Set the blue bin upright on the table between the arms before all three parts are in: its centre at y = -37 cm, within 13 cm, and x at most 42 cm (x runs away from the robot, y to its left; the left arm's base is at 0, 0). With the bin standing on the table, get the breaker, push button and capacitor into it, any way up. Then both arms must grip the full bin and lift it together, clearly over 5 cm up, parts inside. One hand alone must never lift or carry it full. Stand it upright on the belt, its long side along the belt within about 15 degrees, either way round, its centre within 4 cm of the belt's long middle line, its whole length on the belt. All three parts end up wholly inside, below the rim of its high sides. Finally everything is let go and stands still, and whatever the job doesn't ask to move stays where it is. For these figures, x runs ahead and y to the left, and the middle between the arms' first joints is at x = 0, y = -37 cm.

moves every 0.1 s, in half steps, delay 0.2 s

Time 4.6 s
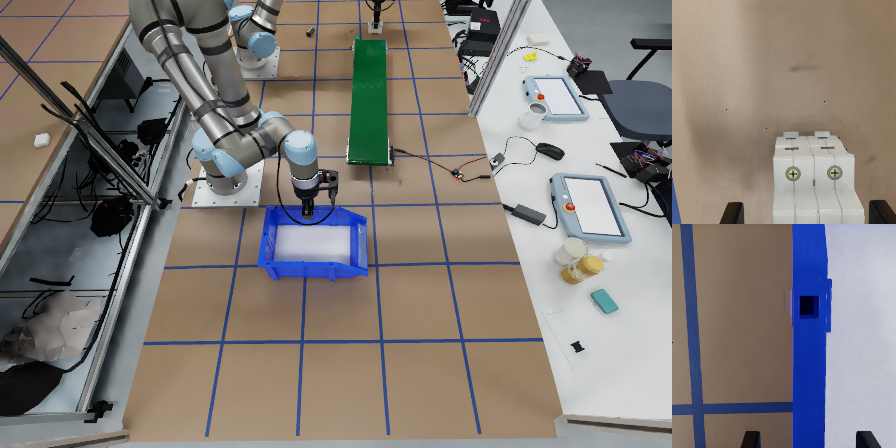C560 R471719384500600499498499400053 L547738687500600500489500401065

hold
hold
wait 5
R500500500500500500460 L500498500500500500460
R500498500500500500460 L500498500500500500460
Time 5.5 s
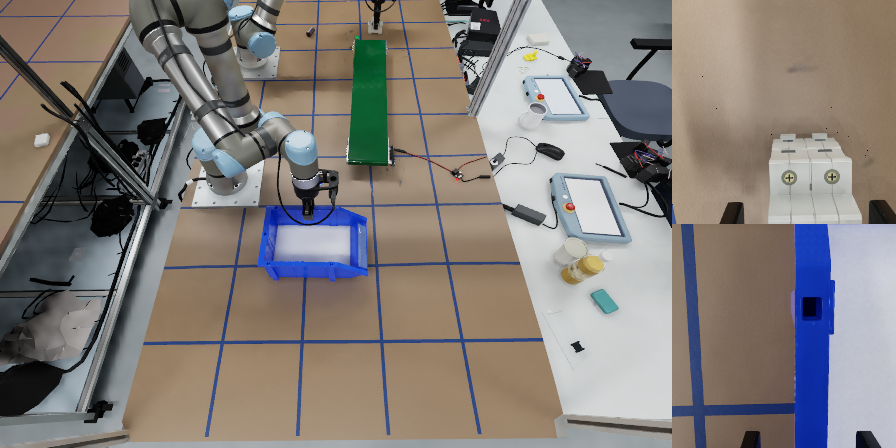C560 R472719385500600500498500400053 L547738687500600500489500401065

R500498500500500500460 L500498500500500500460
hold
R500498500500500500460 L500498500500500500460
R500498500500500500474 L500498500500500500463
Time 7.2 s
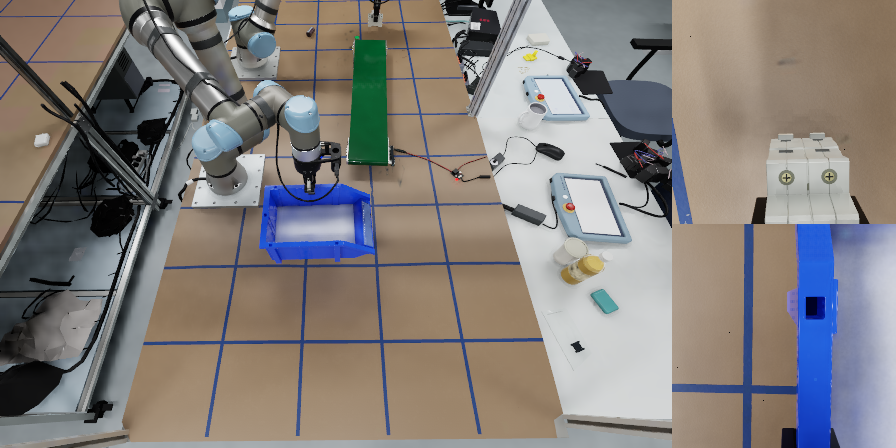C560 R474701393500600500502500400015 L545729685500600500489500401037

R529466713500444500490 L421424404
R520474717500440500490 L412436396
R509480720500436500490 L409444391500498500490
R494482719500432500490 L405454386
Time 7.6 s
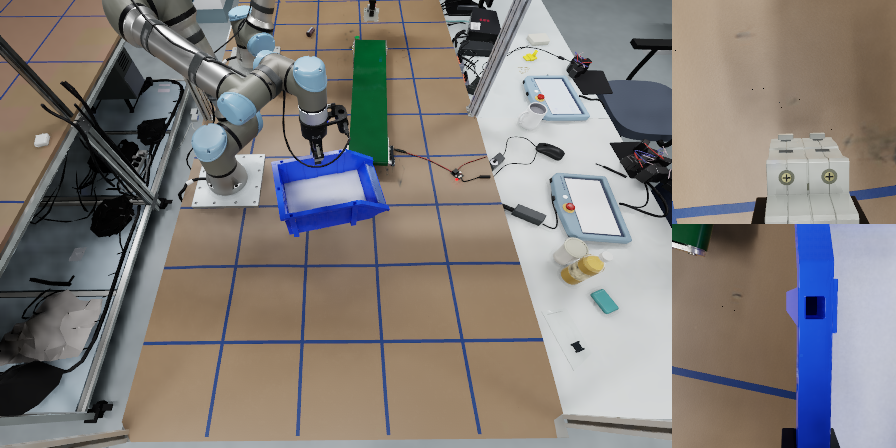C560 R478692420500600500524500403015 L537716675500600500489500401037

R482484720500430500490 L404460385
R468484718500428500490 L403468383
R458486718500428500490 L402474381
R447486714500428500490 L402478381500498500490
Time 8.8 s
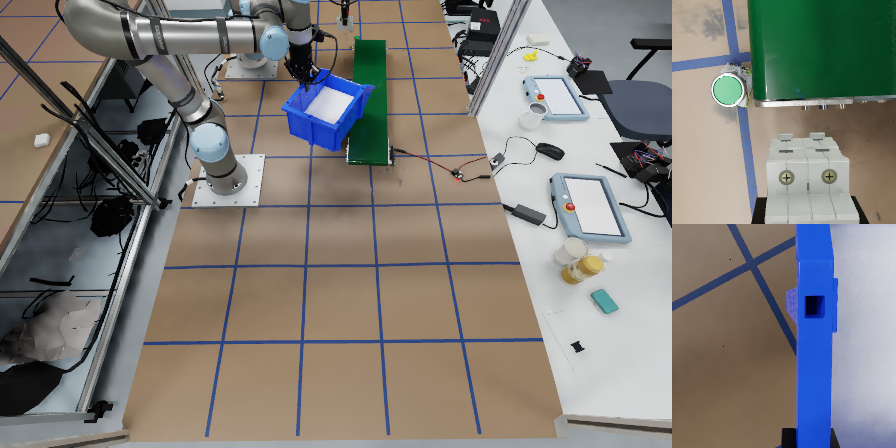C560 R464686498500600500590500457015 L503704633500600500491500400037

R410532694500448500490 L408486389
R424570666500456500490 L413486397
R435602641500464500490 L418488404
R453624600500476500490 L427490415
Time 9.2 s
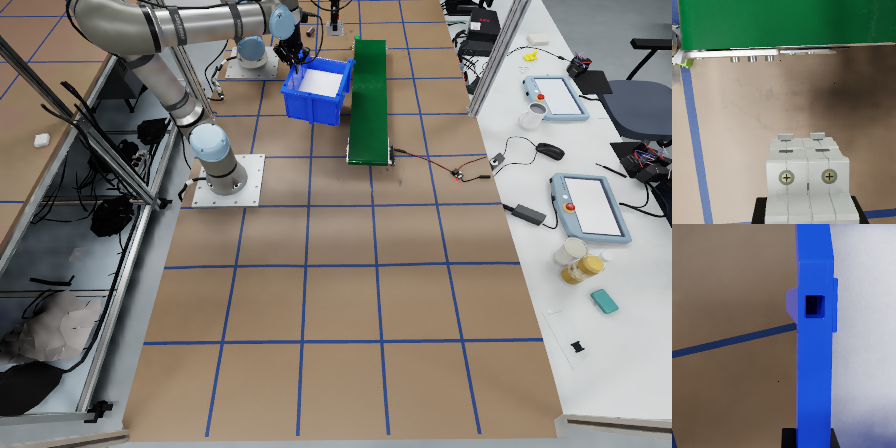C560 R454686521500600500598500480015 L491702619500600500492500400037

R466636568500484500490 L433490423
R479634538500492500490 L443492433
R487626520 L449494441498498501490
R492608509 L459496451
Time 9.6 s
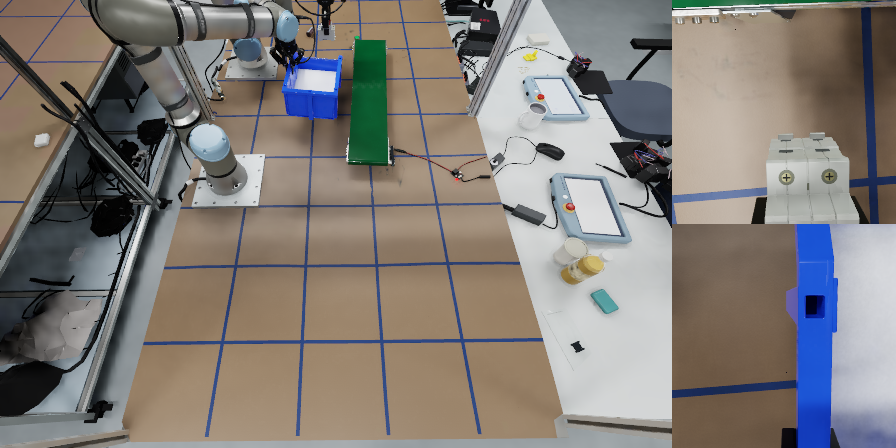C560 R448699535500600500600500492015 L482700608500600500492500400037

R495592504 L465496459
R496568501 L474498469
R497552500 L480498477
R497534500 L486500485
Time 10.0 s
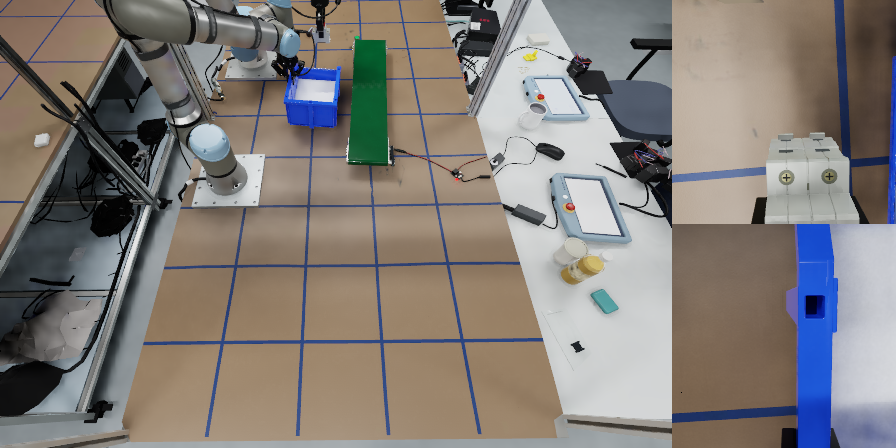C560 R447712537500600500600500493015 L477700603500600500492500400037

R499522498 L493502490
R499512498 L495502494
R499508498 L498502497
R499506498
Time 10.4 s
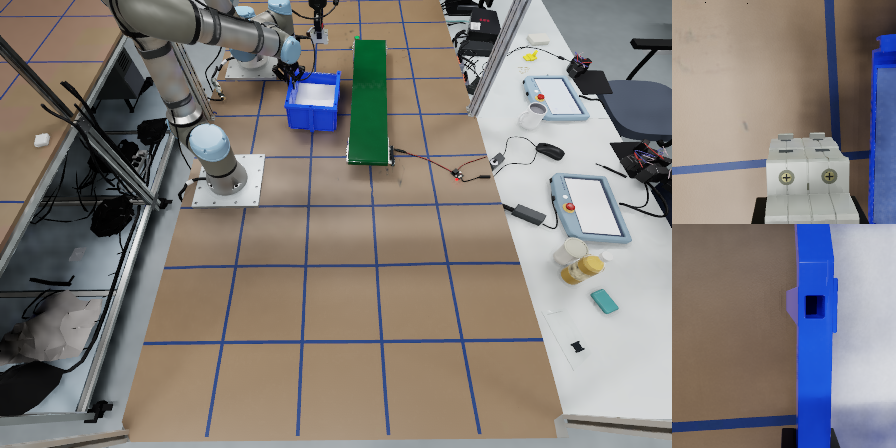C560 R446717537500600501600500493015 L475699600500600500493500400037

R499506498
R499504498
hold
hold
hold
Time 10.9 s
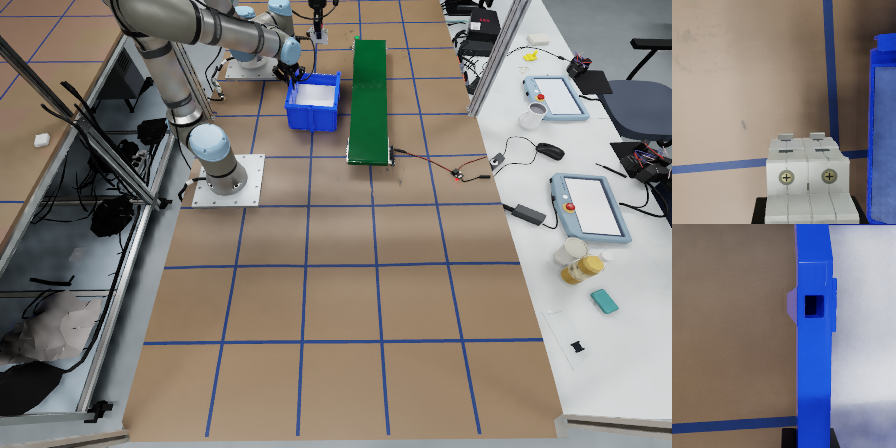C560 R446718537500600501600500493015 L475699600500600500493500400037

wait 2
R500498500500500500535
R500498500500500500535
R500482500500500500535
R500468500500500500535
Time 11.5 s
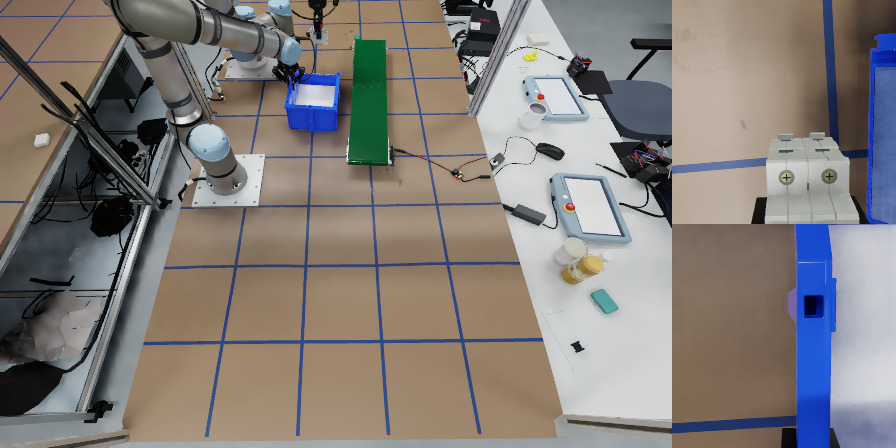C560 R446718537500600500600500493015 L475699600500600500493500400037

R505436474500500500530 L499500486
R509412448500500500513 L498500474
R518404397 L495500434
R523404353 L495500399
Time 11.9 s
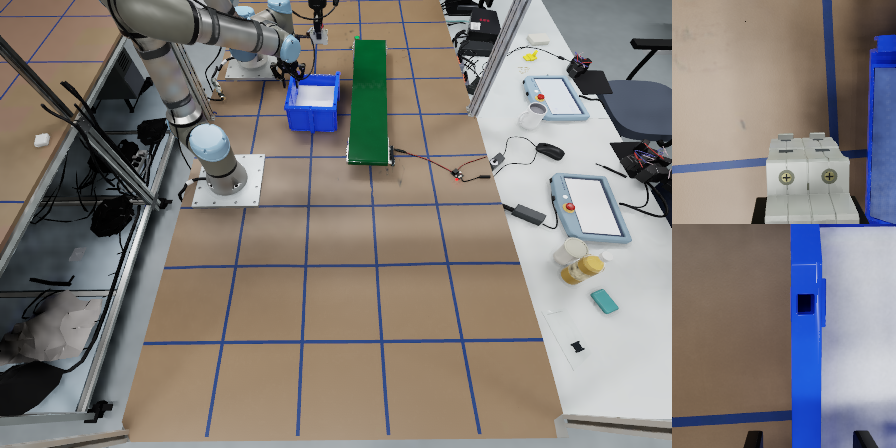C560 R446715536500600500600500493050 L475700599500600500493500400037

R528420317 L492498356
R527436292 L490500323
R528454280 L488504300
R529466274 L485508286502498499490
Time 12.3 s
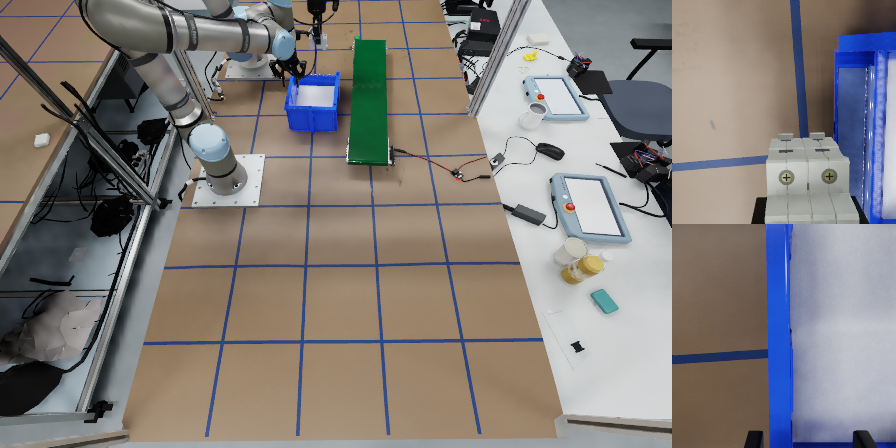C560 R449704524500600500600500493049 L474700591500600500493500400037

R527478278 L483520280
R525484286 L484530278
R522490309 L483552286
R521492327 L484570295
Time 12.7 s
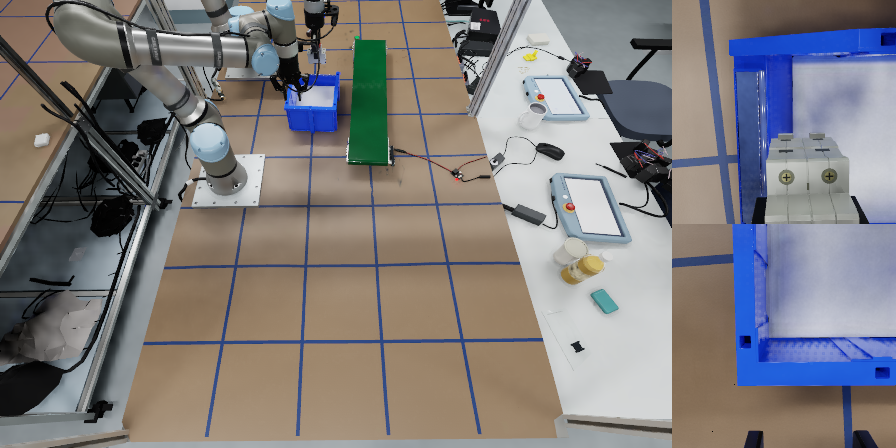C560 R453699497500600500600500493049 L473701567500600500493500400037

R515494356 L486592324
R515496379 L488610350
R510496410 L491616387
R508498434 L493618418
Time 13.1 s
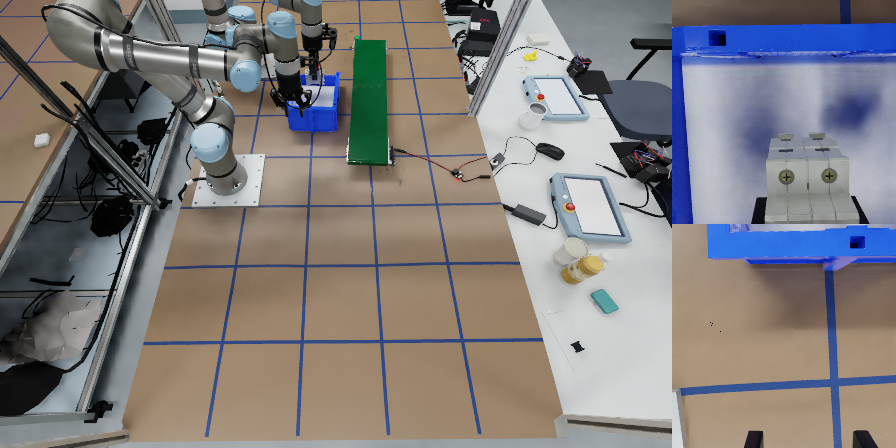C560 R456697472500600500600500493049 L471709540500600501494501400037

R505498459 L496608448
R502500476 L497596470
R500500487 L496574485
R501500494 L497556492
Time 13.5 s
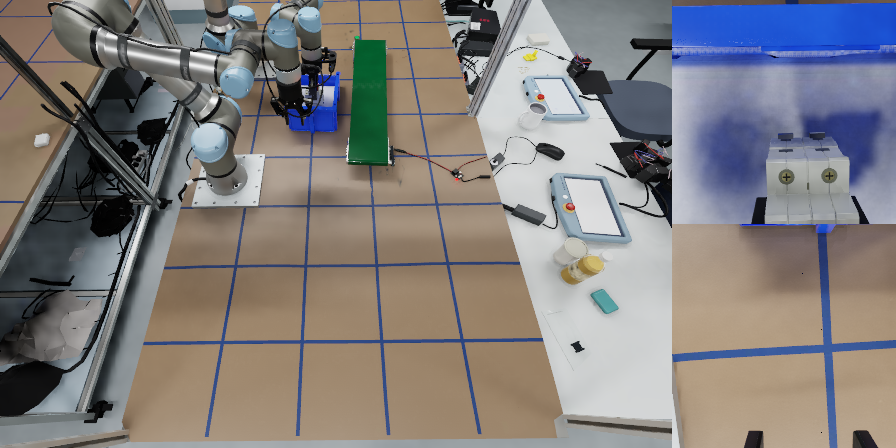C560 R457697463500600500600500493049 L470722528500600501494501400037

L498536497
L499522498
L499512498
L500506500
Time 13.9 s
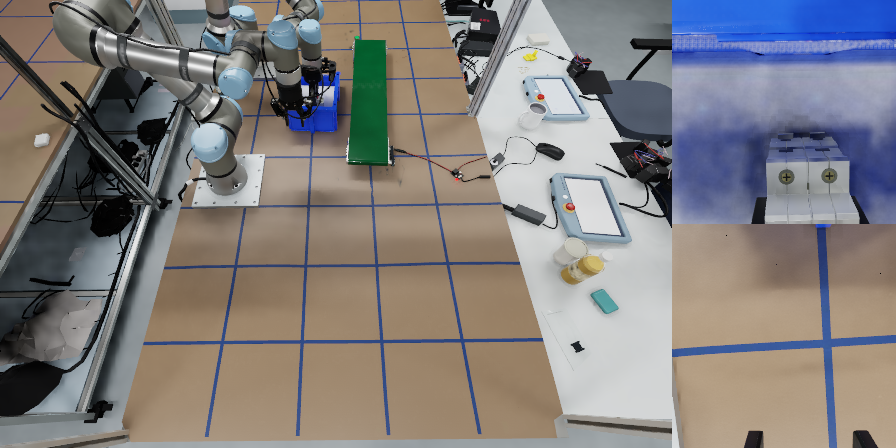C560 R457697462500600500600500493049 L470730527500600501494501400037

hold
hold
hold
hold
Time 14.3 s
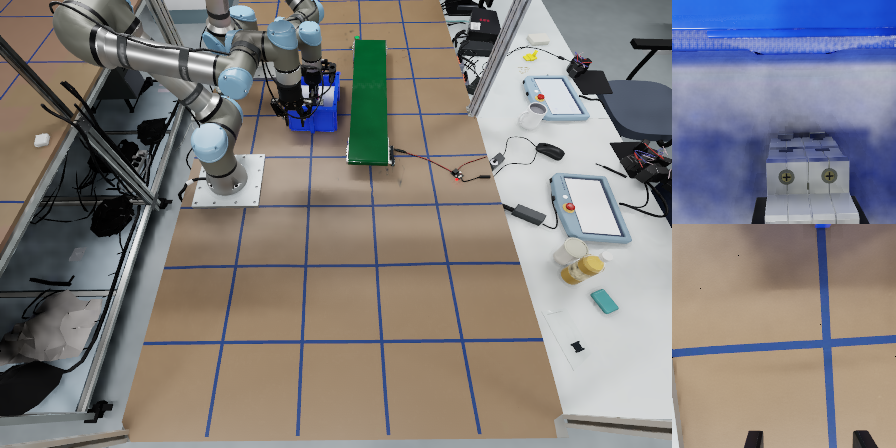C560 R457697462500600500600500493049 L470731527500600501494501400037

hold
L500496500500500500519
L500496500500500500519
L502482499500500500519
L502468499500500500519
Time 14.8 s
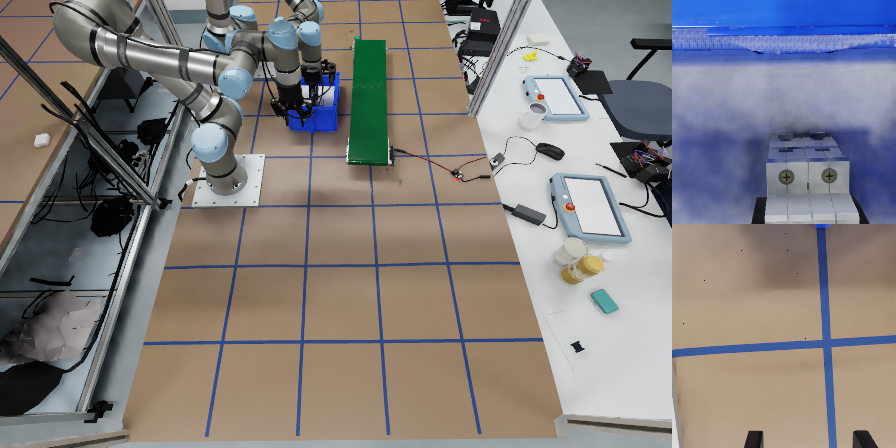C560 R457697462500600500600500493049 L470731527500600501494501400037

L502428499500498500515
L502396499
L507374512500490500500
L512364526499484498500
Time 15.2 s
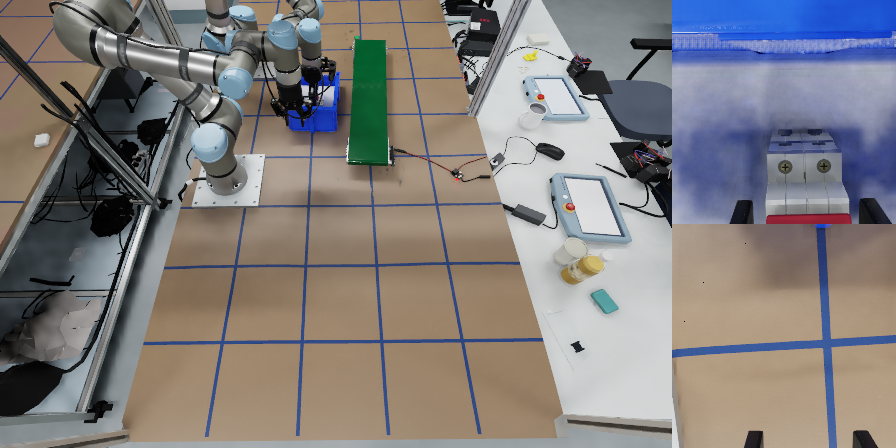C560 R457697462500600500600500493049 L470727527500600501494501400056

L529384568499472498500
L544408607499460498500
L562432646500446500500
L573450675500436500500
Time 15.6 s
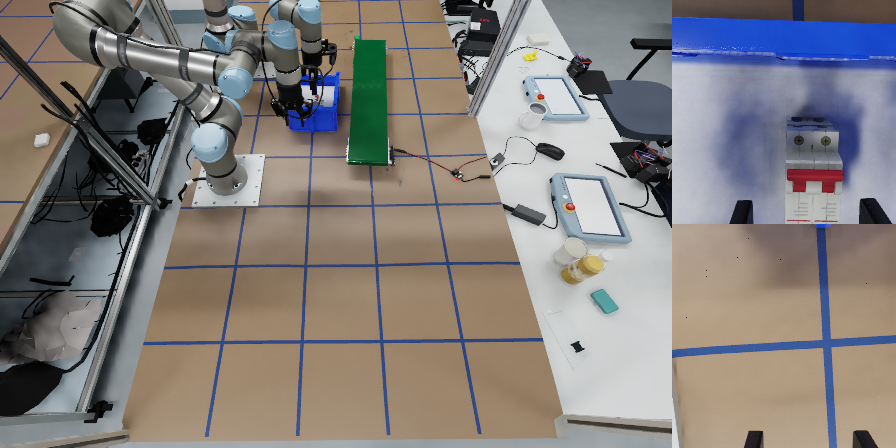C560 R457697462500600500600500493049 L471712530500600501500501400056

L579464696500424500500
L581470706500416500500
L584472709500410500500
L583474712500406500500
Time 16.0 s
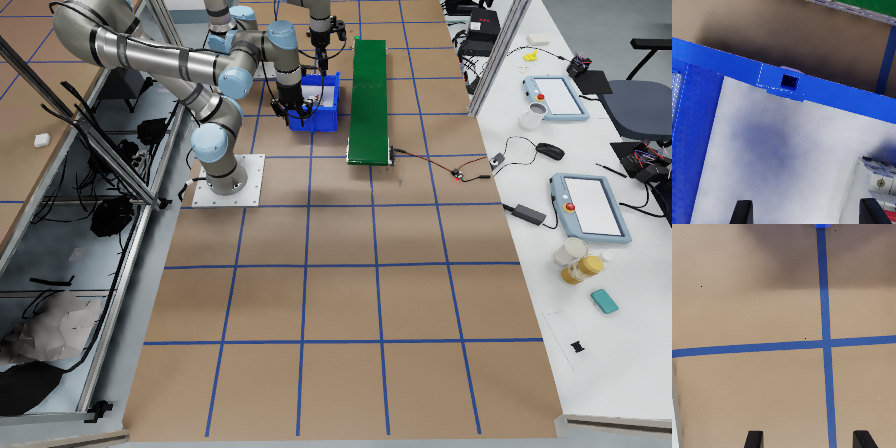C560 R457697462500600500600500493049 L480705550500600500525500403056

L585474714500402500500
L585474714500400500500
L585474714500400500500
L587472714500400500500
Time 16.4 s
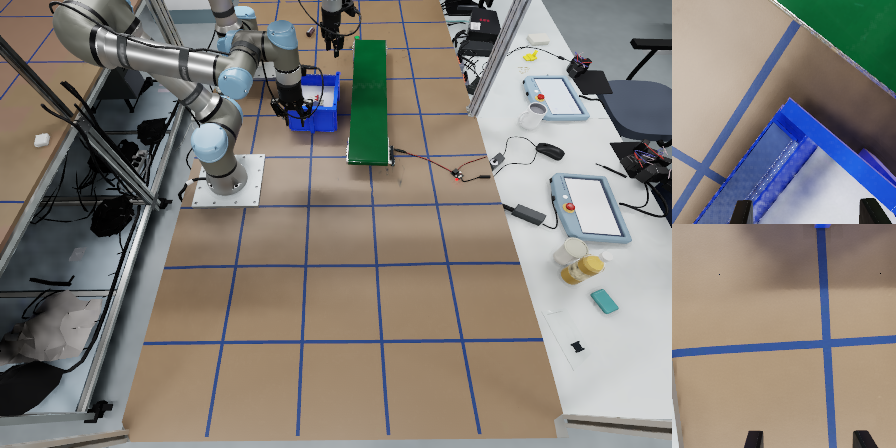C560 R457697462500600500600500493049 L490702575500600500560500420056

L587474714500404500500
L586478715500406500500
L586488715500414500500
L586496715500418500500
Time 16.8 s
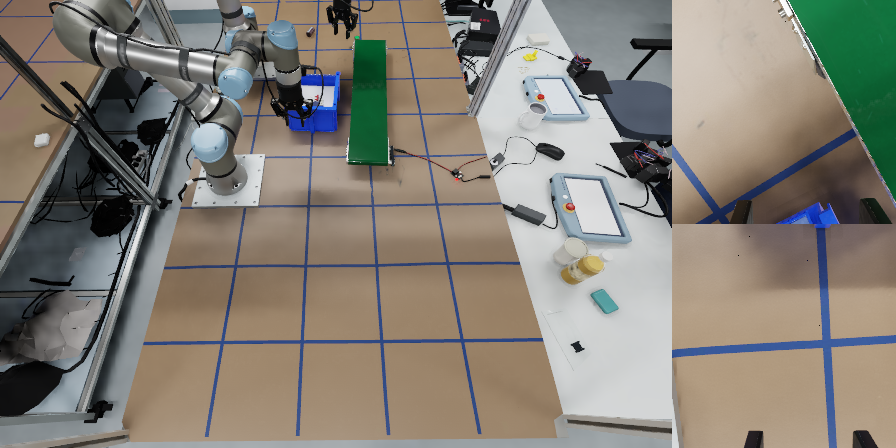C560 R457697462500600500600500493049 L501698600500600500587500451056

L582512703500430500500
L577526694500438500500
L566548665500454500500
L557564640500468500500
